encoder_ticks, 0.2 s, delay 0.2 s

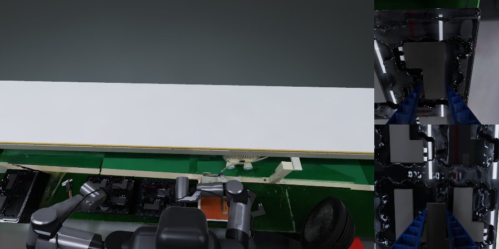R joints -71 -30 81 -103 118 -66 93, 266 60 101, 0 26 -97, 100 0 0, 31. L joints -62 102 -99 -116 -98 -41 -31, 218 436 117, 1 0 -100, -100 0 -1, 42. Camera 80 -49 1374, 49 3 -87, 6 -100 -1
1243,1712,2972,872,3396,1297,3106,31,1343,3210,921,726,937,1587,1697,42

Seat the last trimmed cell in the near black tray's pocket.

1244,1711,2972,870,3398,1297,3108,44,1343,3209,921,729,947,1583,1710,44
